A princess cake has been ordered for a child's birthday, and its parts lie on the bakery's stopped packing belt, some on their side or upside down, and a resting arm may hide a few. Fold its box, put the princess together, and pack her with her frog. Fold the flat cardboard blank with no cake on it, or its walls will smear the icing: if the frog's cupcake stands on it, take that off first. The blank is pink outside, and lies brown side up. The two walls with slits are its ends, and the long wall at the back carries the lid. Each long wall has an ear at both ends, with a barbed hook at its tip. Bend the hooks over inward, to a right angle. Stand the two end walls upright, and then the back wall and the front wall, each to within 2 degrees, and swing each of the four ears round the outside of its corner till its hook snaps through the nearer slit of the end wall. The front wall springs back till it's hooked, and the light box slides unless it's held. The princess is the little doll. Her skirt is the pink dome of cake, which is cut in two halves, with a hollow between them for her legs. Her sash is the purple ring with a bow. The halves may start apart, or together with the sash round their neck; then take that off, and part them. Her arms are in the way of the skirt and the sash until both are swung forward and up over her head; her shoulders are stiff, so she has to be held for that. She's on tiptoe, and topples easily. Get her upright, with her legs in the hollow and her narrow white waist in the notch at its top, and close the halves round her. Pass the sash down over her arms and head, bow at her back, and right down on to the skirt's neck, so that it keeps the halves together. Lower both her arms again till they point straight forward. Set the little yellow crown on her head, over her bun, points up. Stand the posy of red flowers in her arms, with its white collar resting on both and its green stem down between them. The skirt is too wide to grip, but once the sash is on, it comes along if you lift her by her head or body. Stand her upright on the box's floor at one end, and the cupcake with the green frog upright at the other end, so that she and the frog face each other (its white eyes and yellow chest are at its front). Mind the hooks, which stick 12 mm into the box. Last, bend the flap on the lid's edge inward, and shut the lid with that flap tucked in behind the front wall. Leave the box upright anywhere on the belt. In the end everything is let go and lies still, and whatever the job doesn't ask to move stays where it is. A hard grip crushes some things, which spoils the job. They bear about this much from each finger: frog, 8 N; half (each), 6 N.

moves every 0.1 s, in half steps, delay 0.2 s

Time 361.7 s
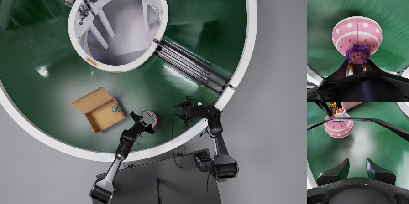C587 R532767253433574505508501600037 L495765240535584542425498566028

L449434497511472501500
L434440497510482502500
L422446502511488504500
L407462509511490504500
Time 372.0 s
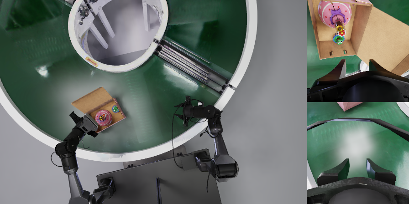C587 R532767253433574505508501600037 L423742243519580557438465570040

L449488569518508530500
L461492555516504521500
L464484550519502518505
L464476547517502517505
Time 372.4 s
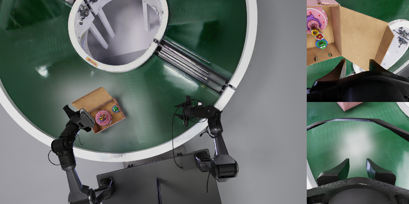C587 R532767253433574505508501600037 L417736251511578561450451571040

L464474547517502517500
L466474543517500517500
L466478535517498514500
L466472535517498514500
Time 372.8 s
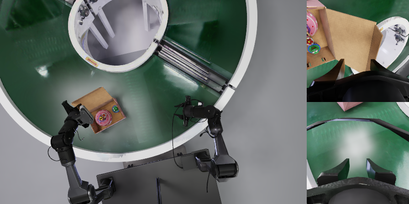C587 R532767253433574505508501600037 L414736256509577564456446571044

L465462539519500515500
L468464533517498514500
L473472524515496511500
L479478516512496508500
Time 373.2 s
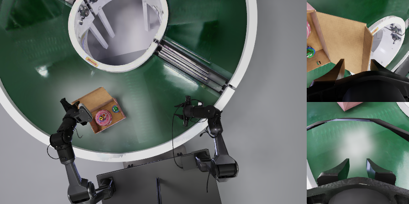C587 R532767253433574505508501600037 L412734259507575566459442570044

L480480517512496508500
L480480517512496508500
L480480517511496506500
L483482514511496506500
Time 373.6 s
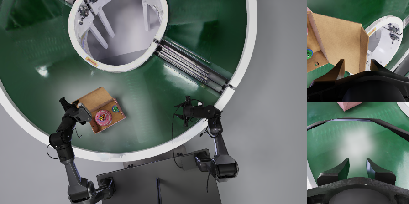C587 R532767253433574505508501600037 L411734259506574567460441570044

L489486509508498503500
L494490505
L498496501
hold
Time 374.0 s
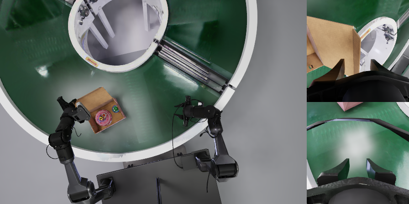C587 R532767253433574505508501600037 L409732261504572570461437567044

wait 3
L501508507
L500518516
L500526521
L501534526
L502540527
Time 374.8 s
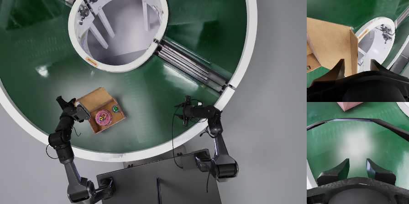C587 R532767253433574505508501600037 L408732263503570571461435566044

L502540527
L503536519
L505534512
L507524505507500505494
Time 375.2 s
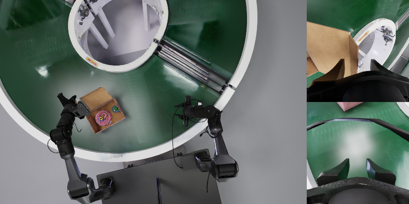C587 R532767253433574505508501600037 L407737266503571571460436566044

L507516505516500510494
L508504503525500513488
L508490503530502516491
L507486505531502518488
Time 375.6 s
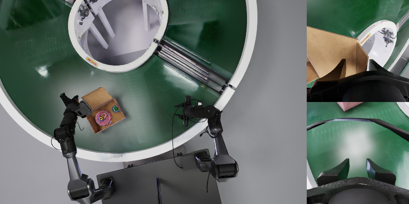C587 R532767253433574505508501600037 L407743267501569573461433563037

L505488503531502518492
L505492503529502518489
L507496502529502518492
L507498505529502518489
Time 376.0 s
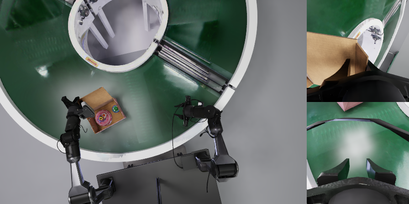C587 R532767253433574505508501600037 L407742267495556583467421551023

L507502505529502518492
L508508503526502517493
L513512502524504516500
L508506503526502517494
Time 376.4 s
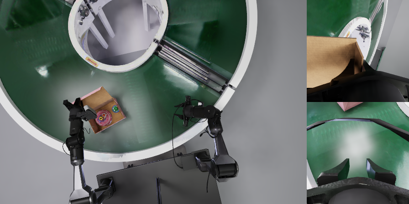C587 R532767253433574505508501600037 L407742267491542591474411538009

L504502505529500518500
L505502506530500519500
L504502507530500516500
L504502507524500509500
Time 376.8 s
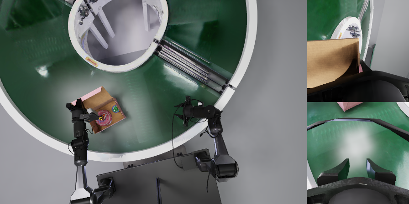C587 R532767253433574505508501600037 L407743267489528595484405526003

L504502507514500504499
L509500498517500504499
L514498488522500507499
L515496481528500510499
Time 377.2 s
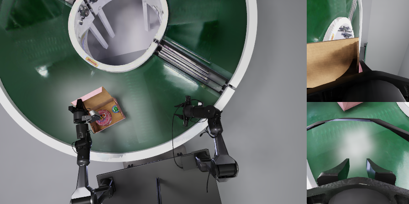C587 R532767253433574505508501600037 L408743267487517598491402516003

L517494477528500510499
L519496476528500510499
L520496474528500510499
L520498474525500510499
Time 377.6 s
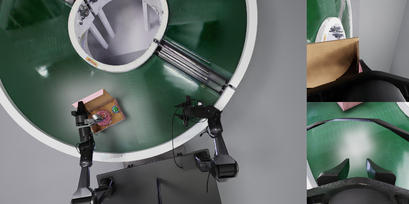C587 R532767253433574505508501600037 L409741264487504599497400504002

L519500476524500509499
L518500481519502507499
L512502489514502504499
L513502491513502502499
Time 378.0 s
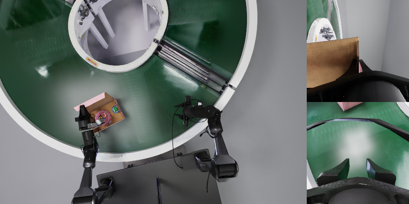C587 R532767253433574505508501600037 L412740259486491599504400492002

L515502490514502504499
L518504487515502505499
L518504487515502505499
L513502491511502504499
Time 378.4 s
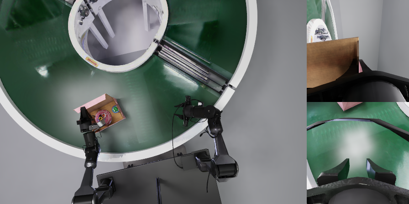C587 R532767253433574505508501600037 L413740257486485598507401486002

L511504498507504502499
L511504501
L510504502
L510504502
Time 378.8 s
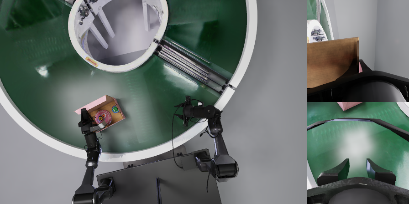C587 R532767253433574505508501600037 L413740256486480597509402482002

L510504502
L510502502
L507502502
L507502502
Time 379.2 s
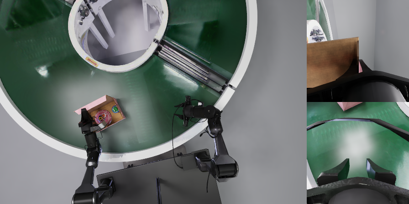C587 R532767253433574505508501600037 L413740256486479597510402481002

L507502502
L504502502
hold
hold
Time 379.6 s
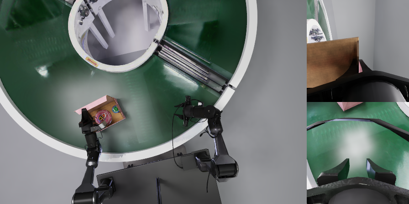C587 R532767253433574505508501600037 L414740256487479597510403480002

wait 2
L501502502500500497529
L501502502500500497529
L500500500500498500520
L493498498500496506500
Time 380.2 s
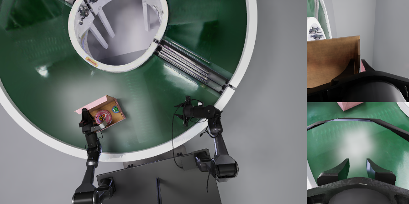C587 R532767253433574505508501600037 L415741256488479597507402479019

L493496498498496507500
L493496498500496506500
L493498498
L495496497
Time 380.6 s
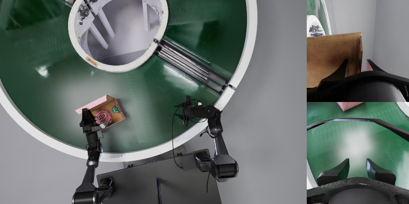C587 R532767253433574505508501600037 L415741256489479597507402480030

L496496498
L501500483
L506504468
L510502451499502498500
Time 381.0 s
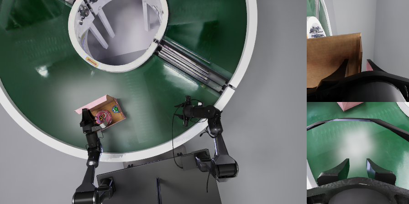C587 R532767253433574505508501600037 L415741256488479597509402480030

L514492440497504497500
L516454454495508491500
L516428473490512482500
L512402495483512475500
